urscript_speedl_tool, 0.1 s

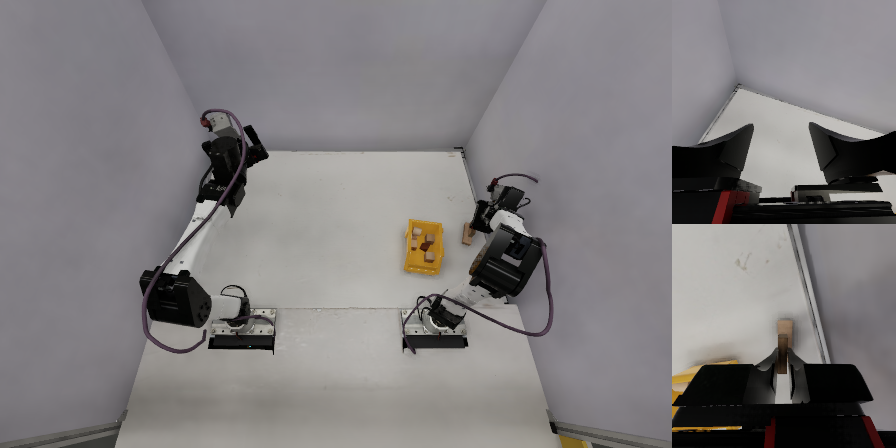R 505 894 493, 16 82 55, 95 2 -31, 15. L -274 626 610, -18 19 96, 94 -24 23, 92. Camera 967, 0 87 49, 100 0 0

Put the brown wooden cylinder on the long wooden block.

speedl(in_tool([-0.013, 0.002, 0.011, 0.00, 0.00, 0.00]), a=5) # right
rq_move(255) # right
speedl(in_tool([0.000, 0.000, 0.000, 0.00, 0.00, 0.00]), a=5) # left
rq_move(0) # left
